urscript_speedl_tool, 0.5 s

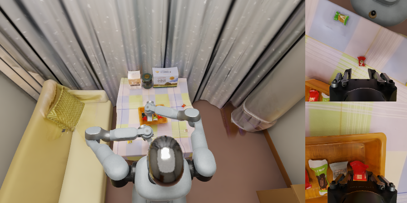R -93 1385 682, -23 95 20, -97 -22 -9, 31. L -43 1343 463, 7 97 21, -87 17 -46, 44. Camera 1415, -1 85 53, 100 1 0

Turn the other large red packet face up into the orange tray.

speedl(in_tool([0.001, -0.001, 0.008, 0.01, 0.00, -0.01]), a=5) # right
rq_move(140) # right
speedl(in_tool([0.005, 0.005, 0.008, -0.12, 0.00, 0.00]), a=5) # left
rq_move(146) # left
